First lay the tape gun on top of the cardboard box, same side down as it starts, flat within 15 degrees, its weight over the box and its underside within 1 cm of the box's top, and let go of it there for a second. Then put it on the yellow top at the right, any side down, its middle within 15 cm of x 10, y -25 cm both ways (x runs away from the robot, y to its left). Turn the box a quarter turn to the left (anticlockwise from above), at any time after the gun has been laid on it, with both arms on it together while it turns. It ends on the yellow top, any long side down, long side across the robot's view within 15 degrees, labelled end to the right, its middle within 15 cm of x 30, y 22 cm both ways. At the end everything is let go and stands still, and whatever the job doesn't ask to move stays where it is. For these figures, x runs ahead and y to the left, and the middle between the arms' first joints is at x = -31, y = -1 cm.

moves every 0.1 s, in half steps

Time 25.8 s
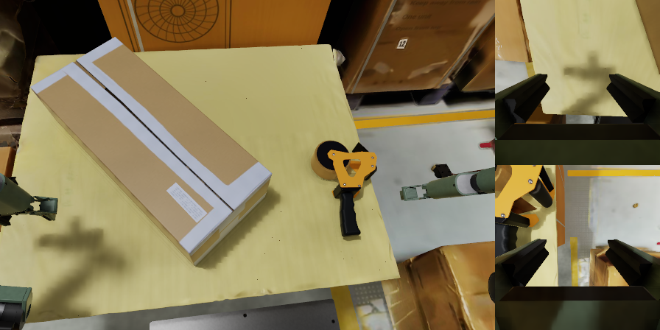C563 R621691332495596527599502512077e646673273 L396685309500600502599500515077e386663263

R479494502498504499500
R459492502496508499500
R433488503496510499500
R413486503496512499500e435488551
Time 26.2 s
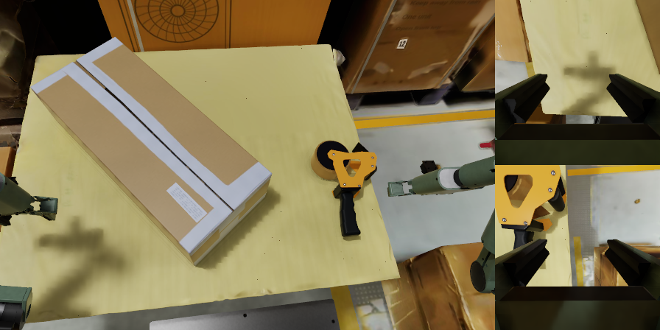C563 R610689332497597525600502505076e637672280 L396685309500600502599500515077e386663263

R398490506494514498500e422484551
R392494507492514497500
R399496505493514500500
R412500504496512499500
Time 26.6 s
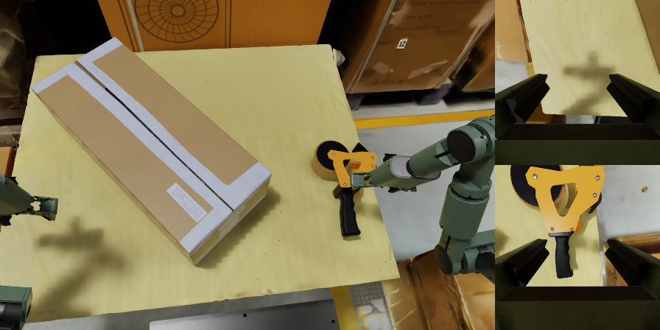C563 R590687333500598520600502494076e620669288 L396685309500600502599500515077e386663263

R436504502496508499500
R456504502496506499500
R479504502
R496502499
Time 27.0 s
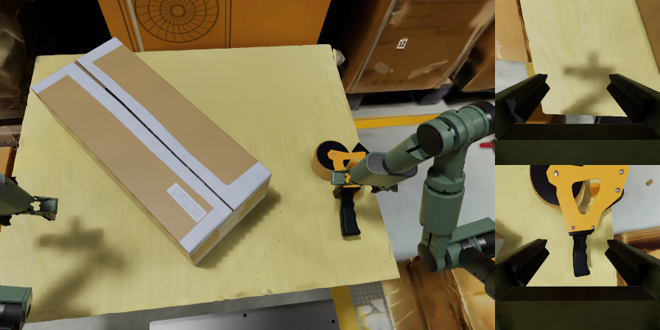C563 R580688333501598518599501490076e611667289 L396685309500600501599500515077e386663263

hold
R503504500
R503504500
R503504500
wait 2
R503522500500498500487
R506544499501496498487
R507566498501492498490
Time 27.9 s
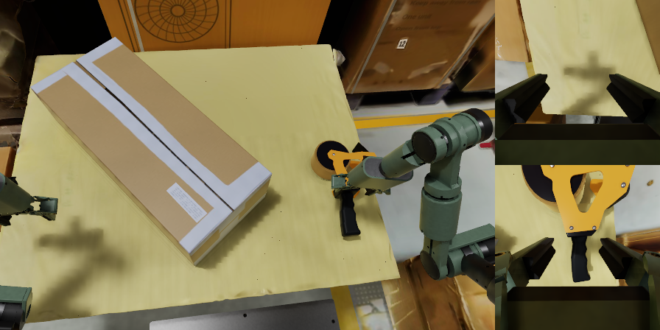C563 R580694334501598519600501492062e613670284 L396685309500600501599500515077e386663263

R507582498500490500500
R505576496
R504564498
R501544498
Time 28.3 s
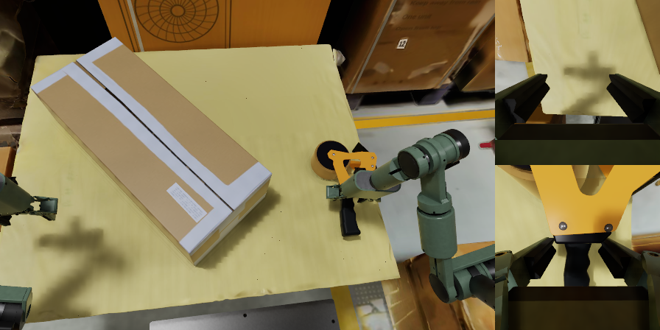C563 R581707334500598519600501495062e618675275 L396685309500600501599500515077e386663263

R501528498
R500512500500500500460
R501502498500500500460
R501502498500500500460
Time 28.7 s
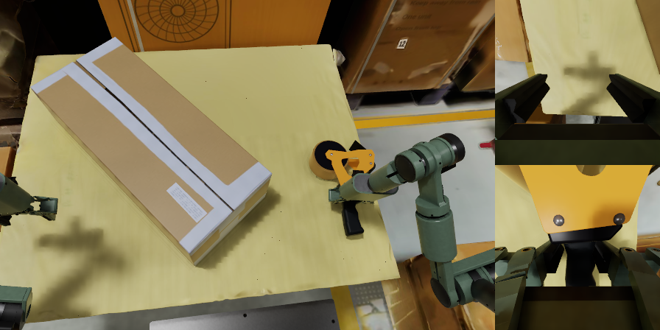C563 R581711334500598519600501496039e619676273 L396685309500600501599500515077e386663263

R498502499500502500460
R500500500500500500461
R500500500500500500461
R500488500
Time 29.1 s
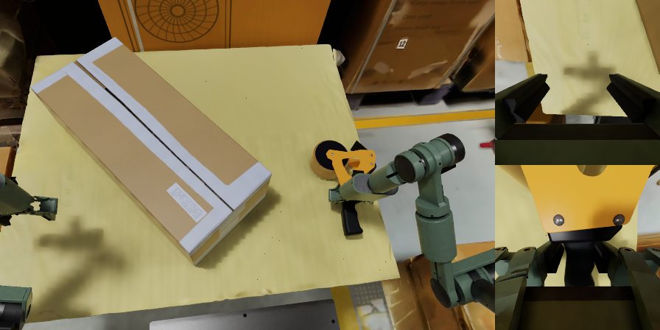C563 R581711333500598519600501495039e619676274 L396685309500600501599500515077e386663263

R500474500
R500458500
R502446501500500500465
R499468502502500501465
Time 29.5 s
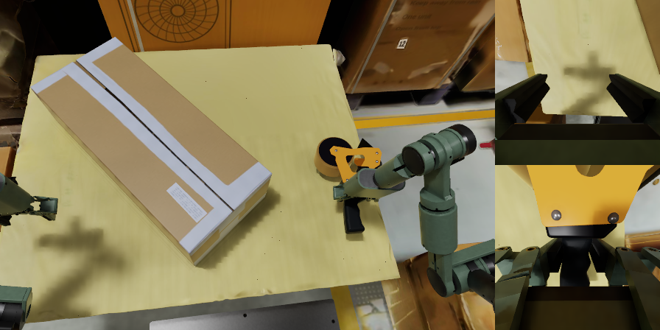C563 R581703332501598517600500495035e617674278 L396685309500600501599500515077e386663263

R498492503502500501465
hold
hold
hold
R486472499
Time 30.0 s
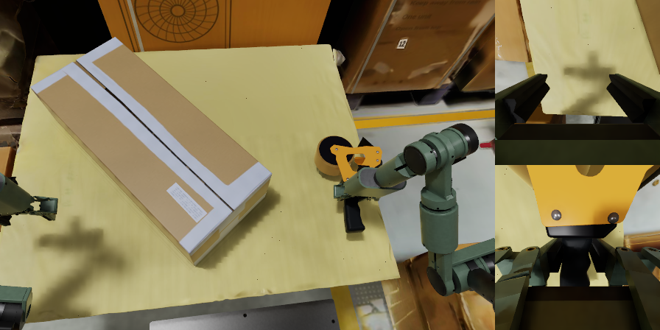C563 R581701333501598518600500495035e615673280 L396685309500600501599500515077e386663263

R471444499
R454416498
R444398495
R431396499
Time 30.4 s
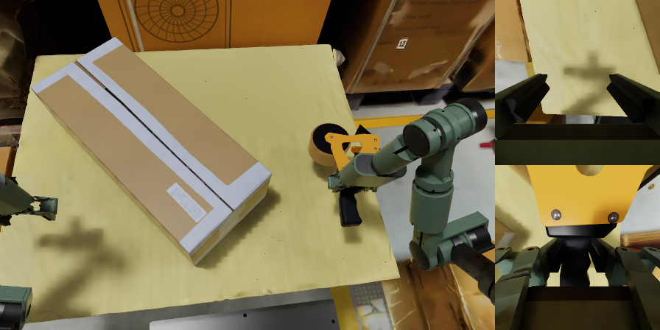C563 R571683332501598518600500495035e603663291 L396685309500600501599500515077e386663263

R423400503
R408414504
R396428502500496500490
R421452489500476500490
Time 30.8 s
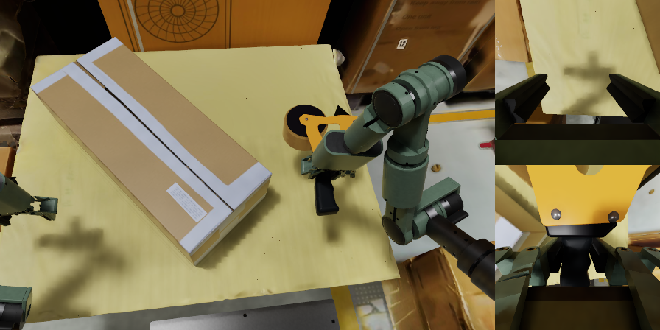C563 R552666332500598518600501500035e586650299 L396685309500600501599500515077e386663263

R451474479500460500490
R455486484500458500490
R448488493502456501490
R446494495500456500490
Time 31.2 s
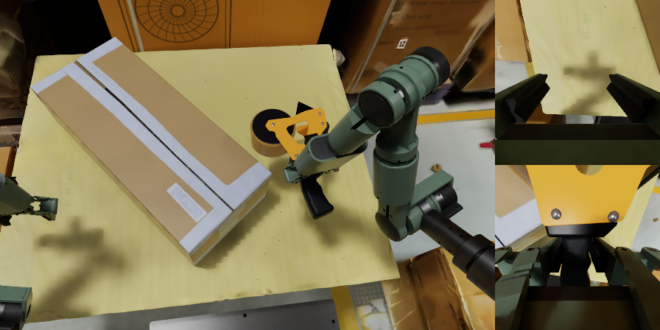C563 R541663329494598517595500532035e581646300 L396685309500600501599500515077e386663263

R445496494500458500490
R445498494500458500490e496484512
R445500494500456500490e498482513
R446502495500456500490
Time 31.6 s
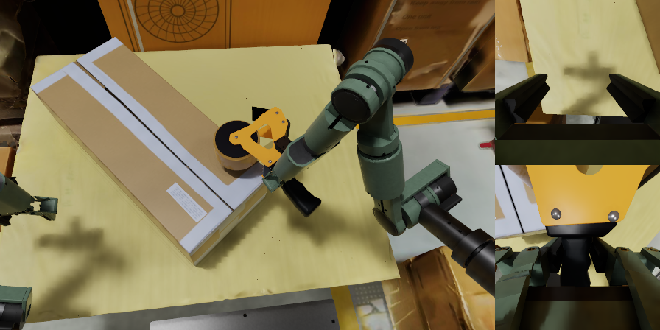C563 R529663327489598514579500561035e579642302 L396685309500600501599500515077e386663263

R445502494500458500490
R445502494500456500490
R445502494500456500490
R446506495500468500490
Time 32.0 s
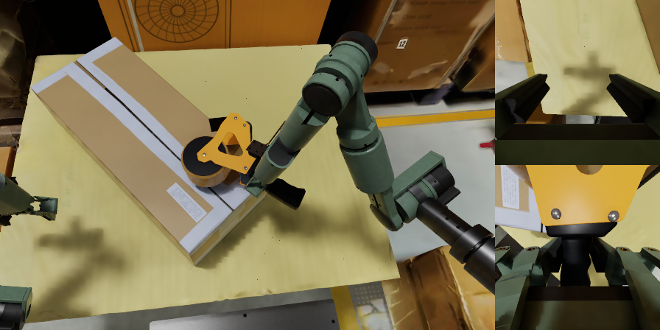C563 R517664326485598510555500583035e576639303 L396685309500600501599500515077e386663263

R446510495500476500490
R458518493500486500490
R469526495
R486516499
